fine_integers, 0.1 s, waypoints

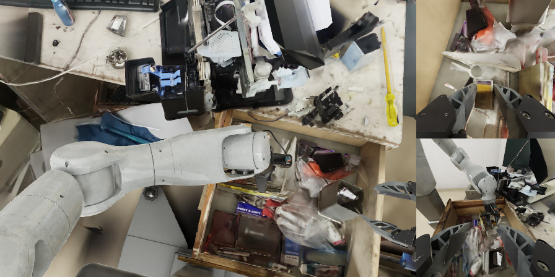R 268 -307 134, 18 86 -47, 98 -21 1, 55. L 365 -132 -128, 16 -35 -92, -98 -19 -10, 30. Camera 113 -19 786, 30 8 -95, 24 -97 0
26815,-30709,13440,-17479,-14231,-10502,5542,36459,-13169,-12753,22411,-18771,5333,2971

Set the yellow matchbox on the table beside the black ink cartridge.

26820,-30701,13443,-17456,-14217,-10513,5470,36937,-10420,-13850,23467,-18517,4743,1958
